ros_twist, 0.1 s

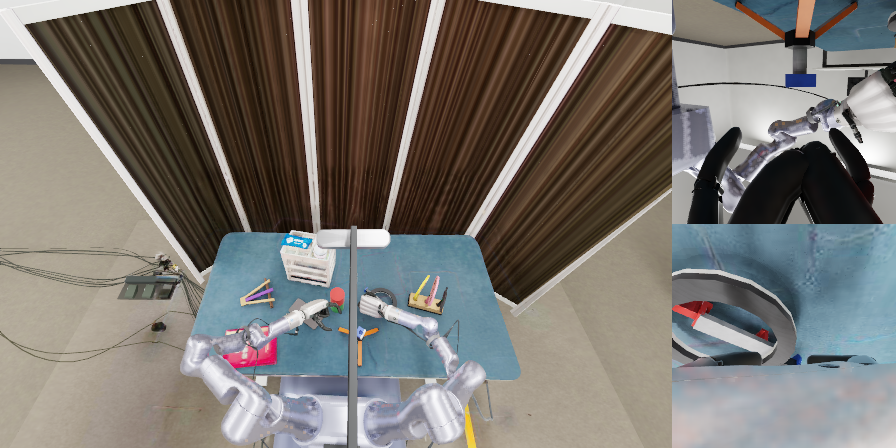R 456 -116 64, 46 -7 -88, 6 100 -4, 35, tips -14 95 116, -32 121 143, -31 74 86, -43 74 67, -58 71 57. L 334 36 154, -45 -87 -21, 89 -46 1, 70, tips 25 83 132, 44 138 146, 34 77 77, 47 83 63, 62 81 51. Camera -63 18 1289, 62 2 -79, 3 -100 0

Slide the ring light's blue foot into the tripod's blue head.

right_twist: {linear: {x: 0.039, y: -0.015, z: -0.062}, angular: {x: 0.00, y: 0.00, z: 0.00}}
right_gripper: {position: 0.035}
right_thumb: {thumb_x: 0.000, thumb_y: 0.000, thumb_z: 0.000}
right_index: {index_x: 0.000, index_y: 0.000, index_z: 0.000}
right_middle: {middle_x: 0.000, middle_y: 0.000, middle_z: 0.000}
right_ring: {ring_x: 0.000, ring_y: 0.000, ring_z: 0.000}
right_little: {little_x: 0.000, little_y: 0.000, little_z: 0.000}
left_twist: {linear: {x: 0.000, y: 0.000, z: 0.000}, angular: {x: 0.00, y: 0.00, z: 0.00}}
left_gripper: {position: 0.067}
left_thumb: {thumb_x: 0.000, thumb_y: 0.000, thumb_z: 0.000}
left_index: {index_x: 0.000, index_y: 0.000, index_z: 0.000}
left_middle: {middle_x: 0.000, middle_y: 0.000, middle_z: 0.000}
left_ring: {ring_x: 0.000, ring_y: 0.000, ring_z: 0.000}
left_little: {little_x: 0.000, little_y: 0.000, little_z: 0.000}
